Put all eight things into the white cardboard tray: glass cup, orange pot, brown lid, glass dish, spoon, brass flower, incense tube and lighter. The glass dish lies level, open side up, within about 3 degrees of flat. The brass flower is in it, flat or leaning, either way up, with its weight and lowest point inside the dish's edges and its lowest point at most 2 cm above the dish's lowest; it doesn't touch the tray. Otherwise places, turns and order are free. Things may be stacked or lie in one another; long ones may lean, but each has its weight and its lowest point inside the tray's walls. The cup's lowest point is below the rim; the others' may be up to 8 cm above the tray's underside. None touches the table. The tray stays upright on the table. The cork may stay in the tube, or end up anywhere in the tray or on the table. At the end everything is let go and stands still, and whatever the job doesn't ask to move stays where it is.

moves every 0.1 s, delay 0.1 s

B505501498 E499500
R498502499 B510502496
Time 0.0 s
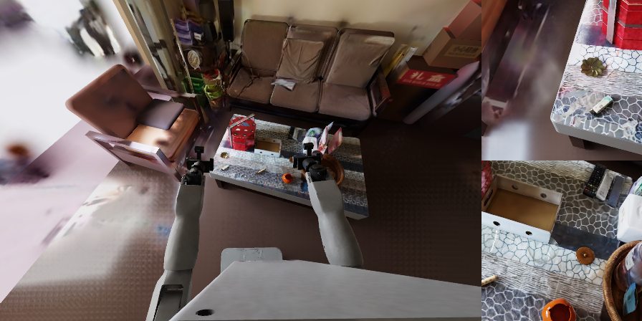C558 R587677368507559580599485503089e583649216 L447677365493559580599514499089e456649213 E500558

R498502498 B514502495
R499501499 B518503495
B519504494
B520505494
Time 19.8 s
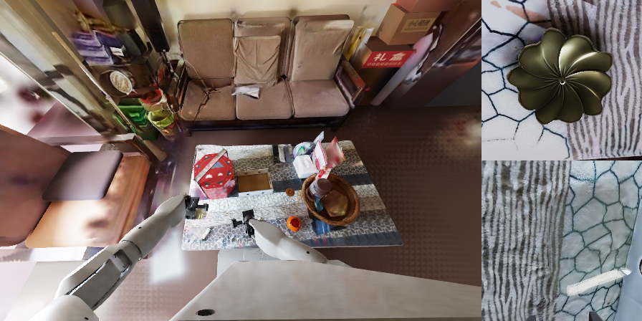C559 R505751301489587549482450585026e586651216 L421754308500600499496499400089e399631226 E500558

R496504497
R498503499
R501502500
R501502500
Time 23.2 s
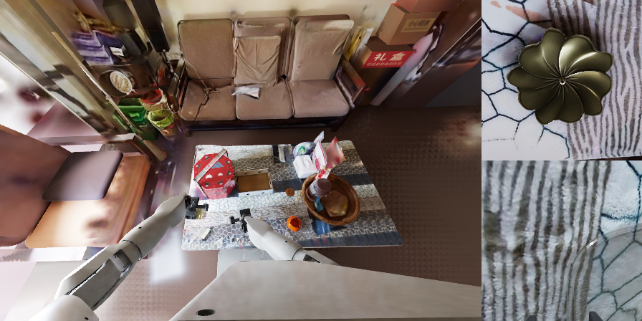C559 R501771308492587549483450585026e564651224 L421754308500600499496499400089e399631226 E500558

R499504505500500500474
R499502504500500500474
R499501503500500500488
hold
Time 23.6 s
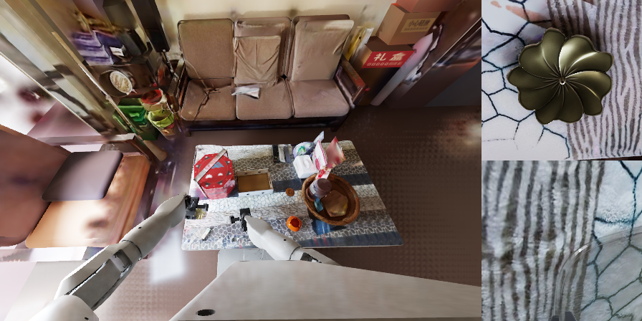C559 R501771309491587549483450585003e563651225 L421754308500600499496499400089e399631226 E500558

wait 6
R500494499
R500487497
R499473495
R502465493
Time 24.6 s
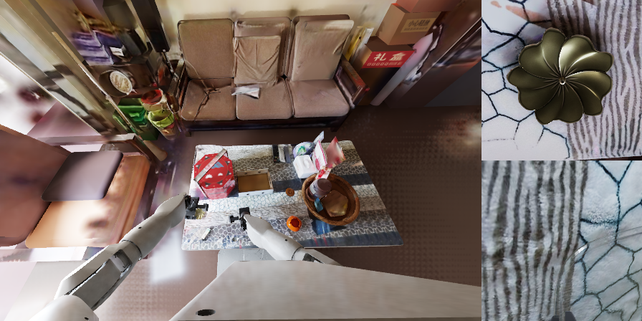C559 R500765309492587548484451586003e568651224 L421754308500600499496499400089e399631226 E500558

R502464491501493500497
R502467491501485500497
R507470503502482500497
R513471517503482500497
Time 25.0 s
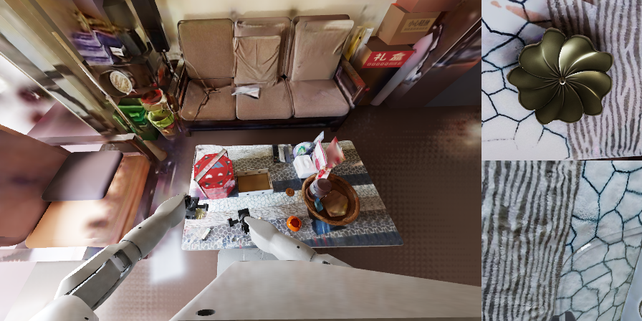C559 R498754302485588544472453584003e580651221 L421754308500600499496499400089e399631226 E500558

R516478533503482500497
R516484540503481500497
R516492540503482500497
R514496539502482500497
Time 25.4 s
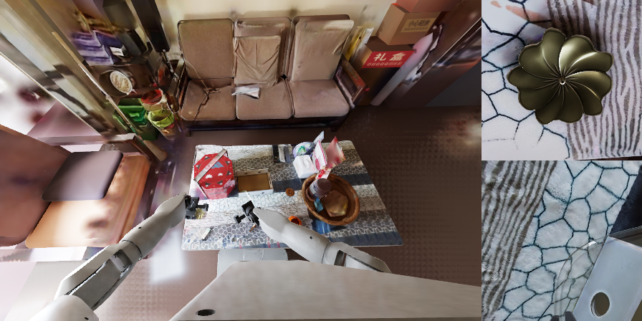C559 R504747312473588540452452573003e593648231 L421754308500600499496499400089e399631226 E500558

R512498536502481500497
R513499537502481499497
R514498539502482500497
R513497540502482500497
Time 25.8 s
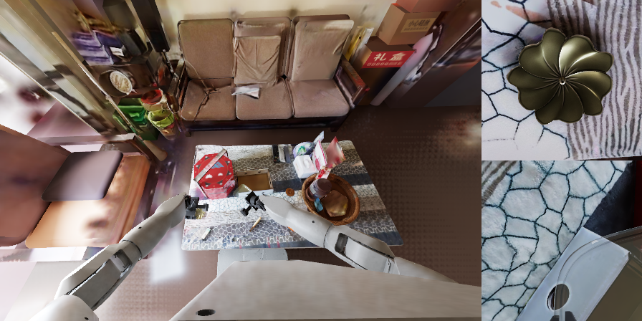C559 R507747325461587529432451555003e596643245 L421754308500600499496499400089e399631226 E500558

R513497539502482500497
R513497539502482500497
R512497539502482500497
R508496539501482500497
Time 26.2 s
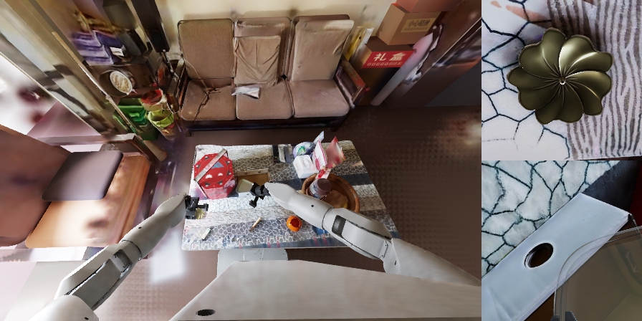C559 R514747337455587520421451537003e594638257 L421754308500600499496499400089e399631226 E500558

R506496538501482500497
R505495538501482501497
R502495526501489501497
R502497524501491500497
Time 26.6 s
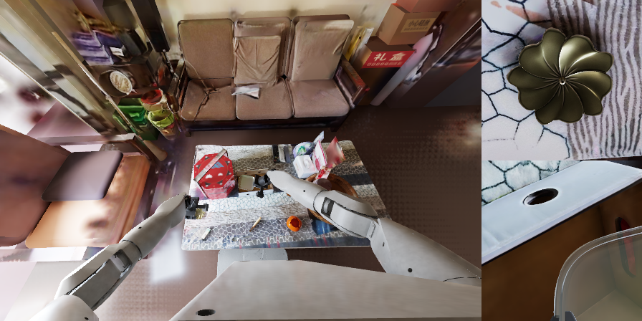C559 R518747351453588508413452515003e584632271 L421754308500600499496499400089e399631226 E500558

R500500520501489502497
R506505518500489498497
R497499516501494500497
R493499515501495501497
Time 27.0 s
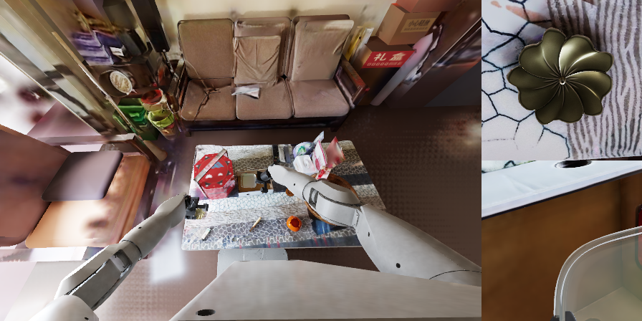C559 R522748356453588502412452503003e572628278 L421754308500600499496499400089e399631226 E500558

R493503510501494502497
R498508507500493499497e475508508
R498507507500495502497e489513507 L498503499
R504508509500496499497 L498505496
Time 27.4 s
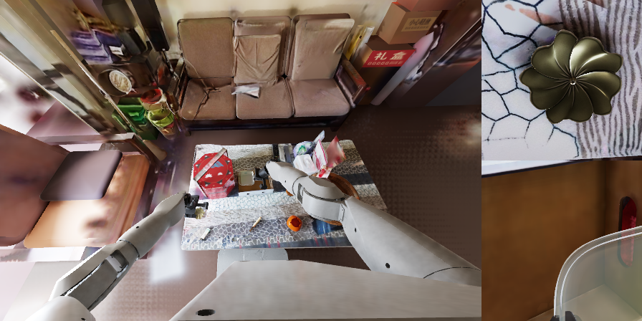C559 R521748357452587498413452496003e565627279 L422751308500600501495501400089e398631223 E500558

R501507508500496501497 L499504495
R501508508501495501497 L501501498
R500506505500497501497
R500505502
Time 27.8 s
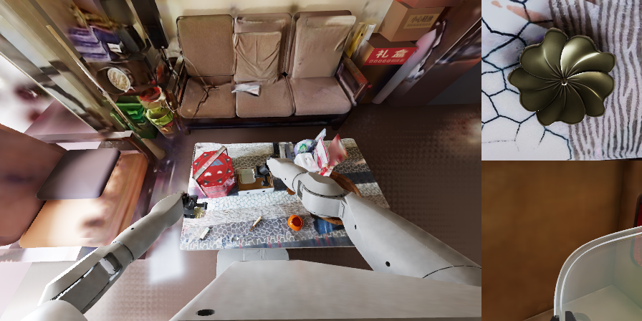C559 R519744363451587495414451491003e563625286 L420748309500600500497500400089e396629225 E500558

R500503502 L501498500
R494500501 L500498499
R493499501e503501501 L500498500
R495499501e507502501
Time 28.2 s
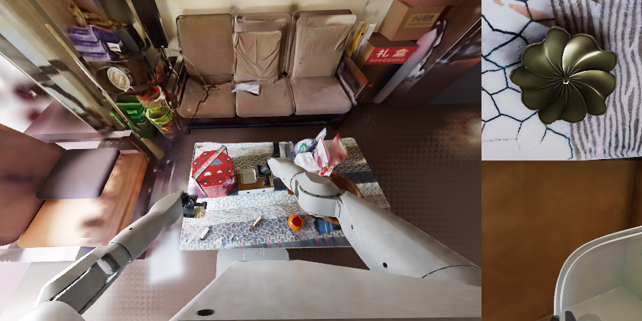C559 R521737362451587496413451492003e560618283 L420739309500600500495500400089e394622225 E500558

R500499502e506502501
R500498504e505502501
R499499503
R501502500
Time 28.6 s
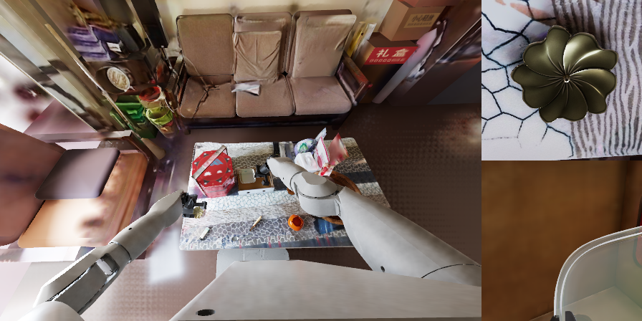C559 R520736362450587495414450491003e561617284 L420739309500600500495500400089e393621225 E500558

R502504498
R504504499e500504498
R502502501e499504498
R500503499
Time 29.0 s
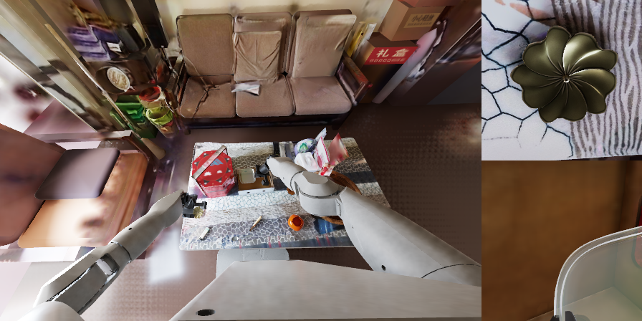C559 R520736363451587496414450491003e562617284 L420739309500600500495500400089e393621225 E500558

R500503498
R498502500
R498501500
R498501500e502503499
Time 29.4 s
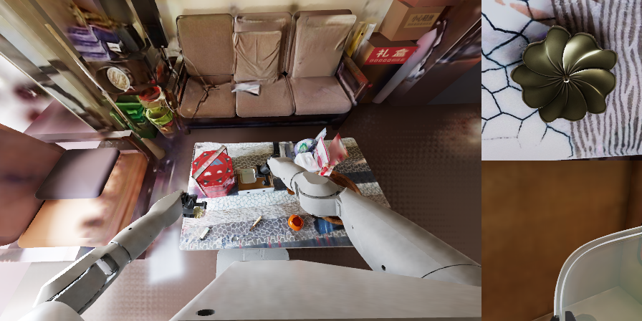C559 R521736362451587496413451491003e561618284 L420739309500600500495500400089e393621225 E500558

hold
hold
R499500502
hold
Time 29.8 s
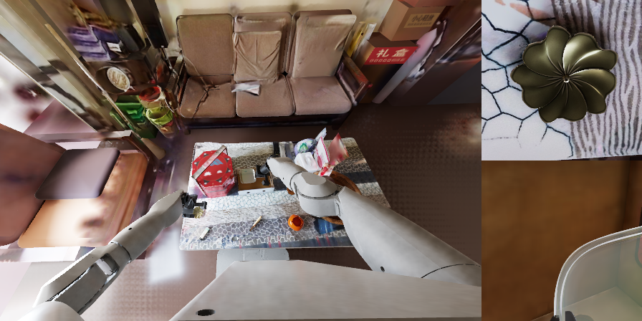C559 R520736362451587496413451491003e561618284 L420739309500600500495500400089e393621225 E500558

R500502499
R501502500
R501502500
hold
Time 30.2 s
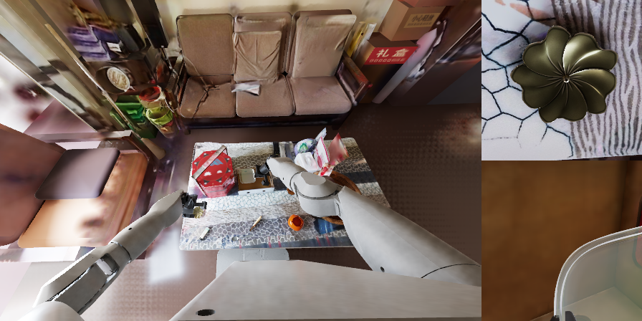C559 R520736362451587495414450492003e561618284 L420739309500600500495500400089e393621225 E500558

hold
R501502500
R502502501
R501502501
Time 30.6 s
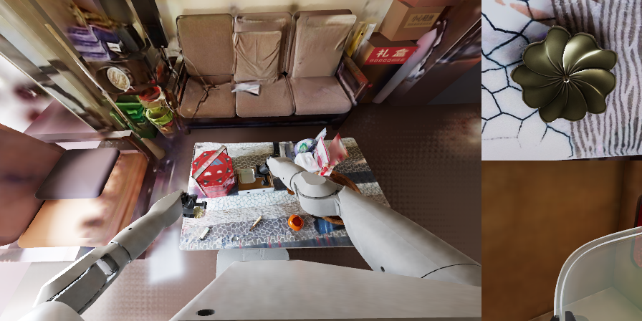C559 R520736362451587495414450492003e562617284 L420739309500600500495500400089e393621225 E500558

hold
R500502499
R498502498
R499502499
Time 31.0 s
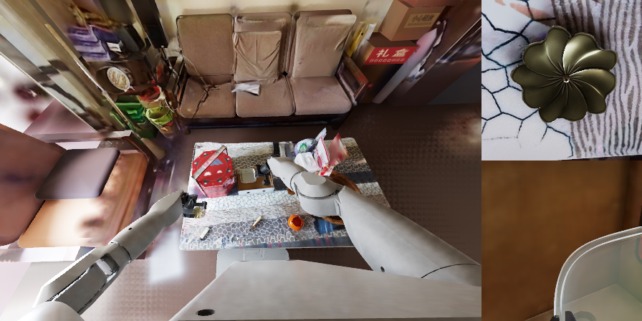C559 R521736362451587496413451492003e562617284 L420739309500600500495500400089e393621225 E500558

hold
R501502500
R501502500
R500515501502500500497
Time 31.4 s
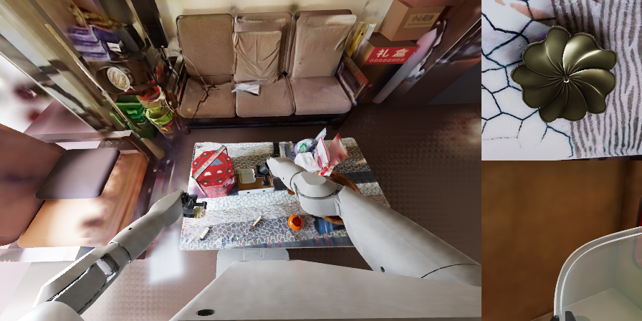C559 R520736362451587495414451491003e561618284 L420739309500600500495500400089e393622224 E500558

R500516503501500500497
R500525502e492526499 L499504500
R499528501 L499505499
R497529499 L499504498
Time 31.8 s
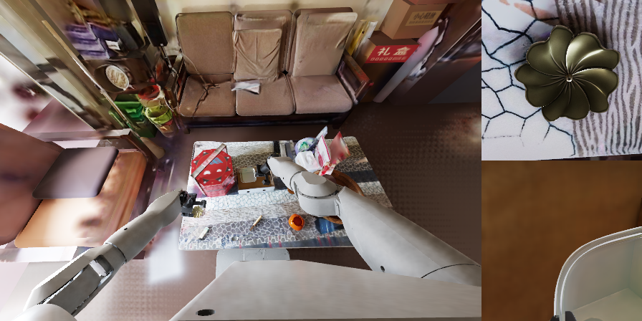C559 R523742364451587497413451491003e562624284 L422739309499600500496500400089e392625224 E500558

R497527498
R499523498
R499516499 L501498500
R498513499 L501496499
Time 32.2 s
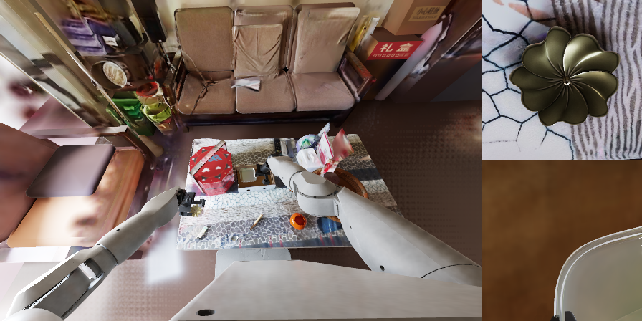C559 R520743364451587496413451491003e560625285 L420735308499600500496500400089e387623222 E500558

R498511499 L501495500
R499511499 L499497500
R500509499
R500509499
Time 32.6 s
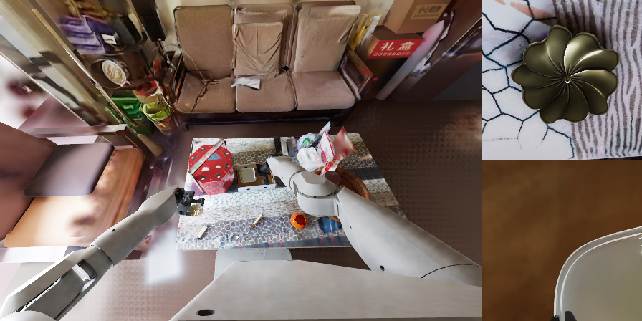C559 R519744365451587495414451490003e560626286 L419731309499600500497500400089e386622221 E500558

R500510500 L502499499
R500509500
R500506500500500500514
R500504500500500500512
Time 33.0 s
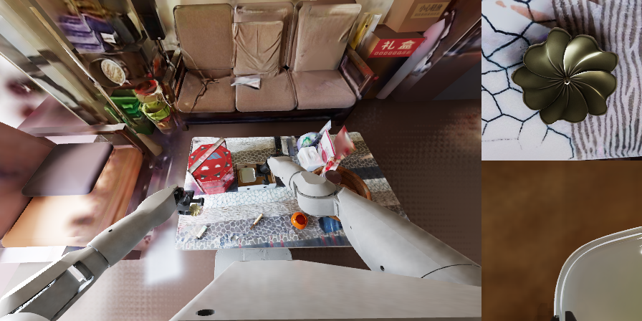C559 R520742364451587496414450491005e560624284 L421727309500600500496500400089e384619221 E500558

R500503500500500500510
R501503500
R501503500
R501503500
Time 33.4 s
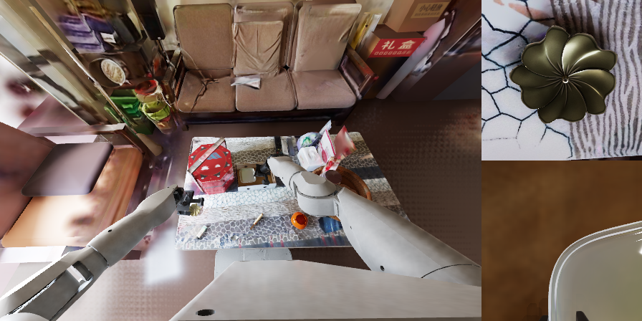C559 R520742364450587496414450491014e560623284 L420726309500600500496500400089e385620221 E500558

R500502500
R500502500
R500502500
R500502500
R500502500
R500502500
R500502500
R500502500
R500502500
R500502500
R500502501
R500502500
R500502500
R500502500
R500502501
R503497500 L502516500
R506492500 L503531500
R508489501 L507536499
R513478501500501499500e585491506 L513528498
R519469502500503498500e609490505 L510519503e513513504
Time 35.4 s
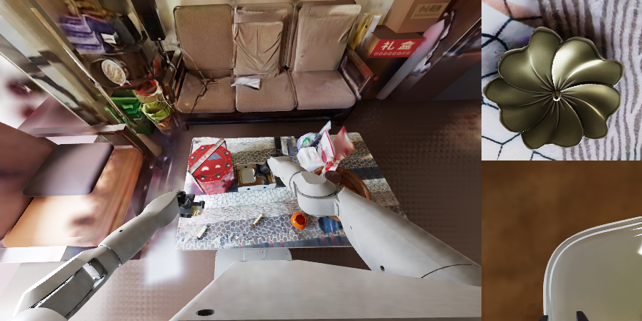C559 R520742363450587496414450491014e562624285 L420739306499600498497498400089e390624222 E500558

R524464504501503498500e608490503 L504515506
R535452506502506495500e611485498 L500512505
R538442507502508493500e608481495 L502510503
R538435507502510492500e602477492 L504509504
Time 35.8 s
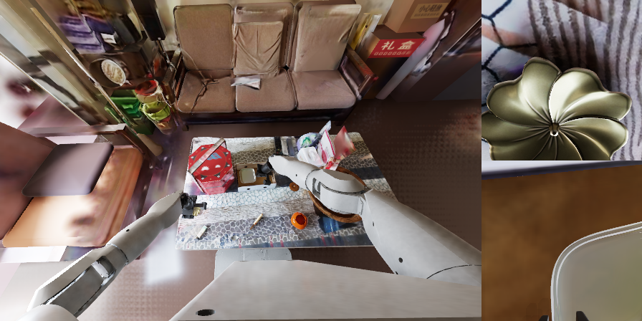C559 R524737362453588496412453495014e584621286 L420744307499600499497499400089e393627223 E500558

R532442505502509493500e582478494 L504507504
R534442501502509492500e576477492 L504506503
R535444498501510492500e569477490 L504507503
R536448496500510491500e561477490 L504507502
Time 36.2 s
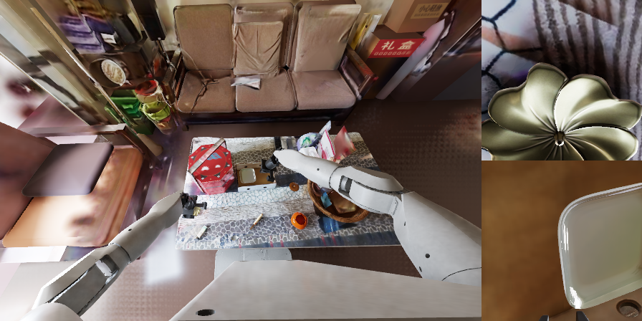C559 R531722363460592501408460502014e604615285 L420746308499600499497499400089e394628224 E500558

R528463496500507494500e542482493 L504506502
R524470495500506495500e534485493 L504504502
R524474493500507494500 L503503502
R520471489499507495500 L503502503
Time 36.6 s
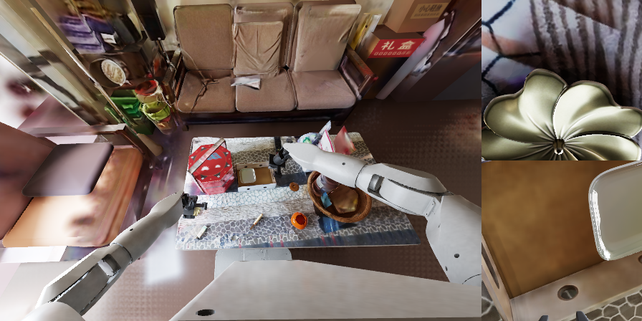C559 R542707361470595505406470513014e619609282 L421747307499600499497499400089e395628224 E500558

R515482493500505497500 L503502503
R517485490500505496500 L503502502500500500494
R522482484499507494500 L502502501500500500494
R521477478498507495500 L501502500500500500488
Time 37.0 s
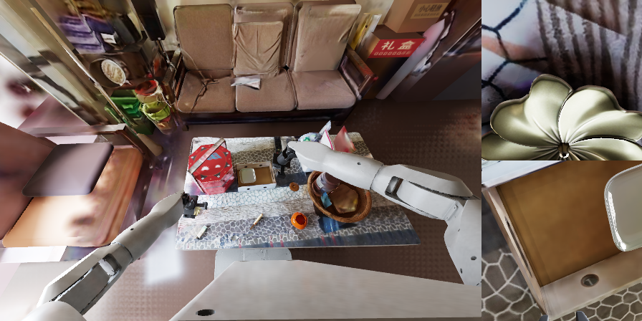C559 R547701357475597506405475519014e627606279 L421747308500600500497500400085e395628224 E500558

R518485488500505497500 L500502500500500500488
R516492483500505496500 L499502500500500500488
R516495473499507494500 L499502500500500500494
R513494464497507495500 L499502500500500500494
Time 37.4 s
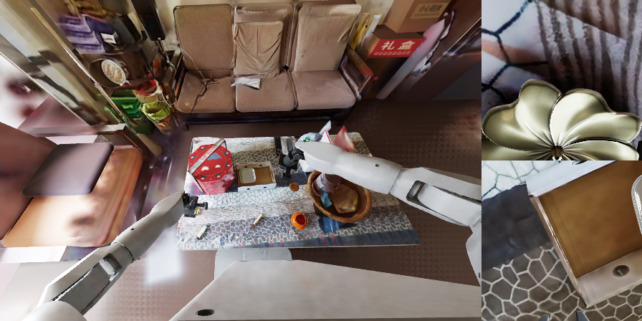C559 R554693349484598507406482529014e636602274 L421747308500600500497500400079e395629224 E500558

R511499475498505497500 L499502500500500500494
R513503476498505496500 L499502500500500500504
R513505470498507495500
R511504464497506495500
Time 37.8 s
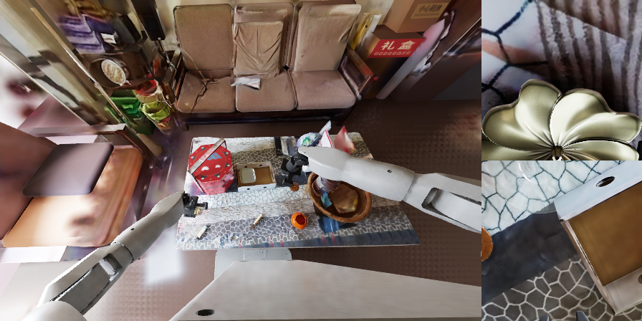C559 R558692340489599506408487536014e640601270 L421747308500600500496500400079e395629224 E500558

R509506471497505496500
R509508479498504497500
R507508483499504497500
R505508484498504497500
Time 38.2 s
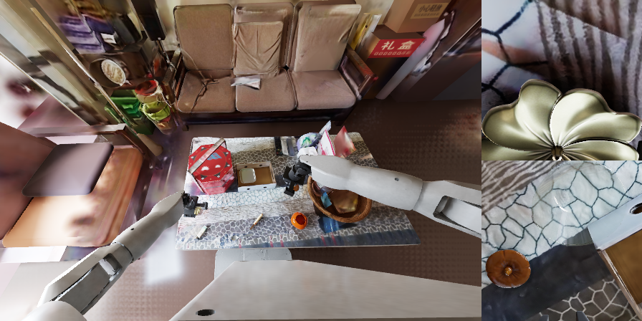C559 R561694329495600504410494544014e644601266 L421747308500600500496500400079e395629224 E500558

R505508486498503498500
R504507488499502498500
R504506489
R504506491499502499500
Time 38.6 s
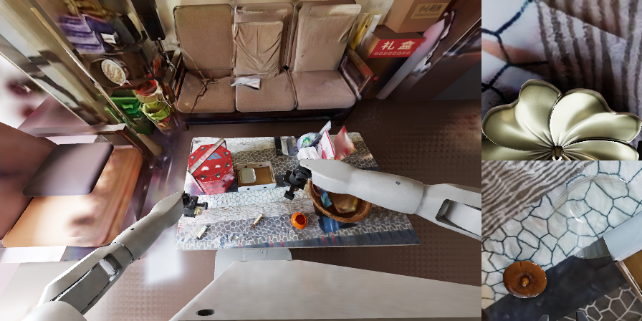C559 R562696325497600502412497547014e645601264 L421747308500600500496500400079e395629224 E500558

R504505493499502498500
R505505492499502498500
R503505492
R503504494
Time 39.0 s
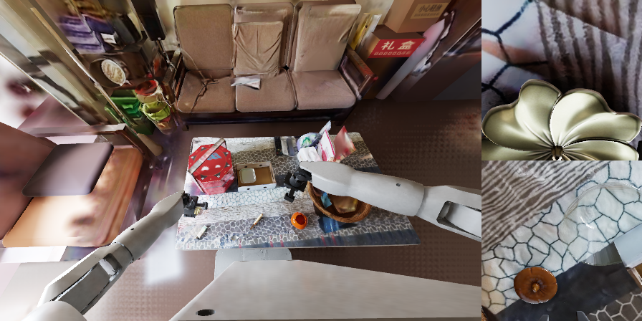C559 R563697323499600502413498549014e645602263 L421747308500600500496500400079e395629224 E500558

R503504497
R502502499
R501502500
R501502500
R501502500
R501502500
R501502499
R501502500
R500502499
